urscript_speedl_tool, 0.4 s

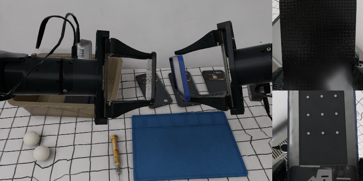R 84 271 293, -86 43 27, 18 76 -63, 74. L 8 261 274, 96 21 16, 4 -70 71, 69. Camera 554, -2 72 69, 100 2 0

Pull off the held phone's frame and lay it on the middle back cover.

speedl(in_tool([0.226, 0.021, 0.062, -0.84, 0.42, -1.00]), a=5) # right
rq_move(172) # right
speedl(in_tool([0.002, 0.004, -0.002, 0.00, -0.01, 0.01]), a=5) # left
rq_move(182) # left
